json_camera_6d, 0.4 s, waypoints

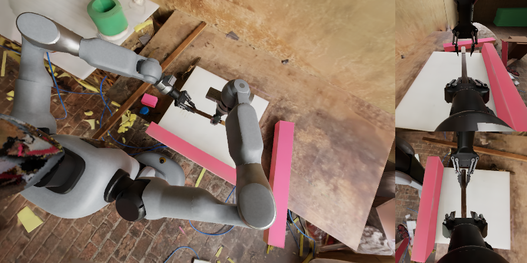R 84 -68 866, -15 19 97, 43 -87 24, 60. L -18 -113 899, 64 49 60, -44 87 -23, 23. Camera 1072, 0 -26 -97
{"right": {"position": [0.084, -0.068, 0.866], "rotation": [-0.890, -0.454, -0.047, 0.431, -0.870, 0.240], "gripper": 0.060}, "left": {"position": [-0.018, -0.113, 0.899], "rotation": [0.632, 0.117, -0.766, -0.442, 0.866, -0.232], "gripper": 0.023}}

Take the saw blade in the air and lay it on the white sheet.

{"right": {"position": [0.113, -0.075, 0.803], "rotation": [-0.826, -0.561, -0.054, 0.540, -0.815, 0.210], "gripper": 0.102}, "left": {"position": [-0.033, -0.127, 0.884], "rotation": [0.631, 0.117, -0.767, -0.440, 0.868, -0.231], "gripper": 0.000}}
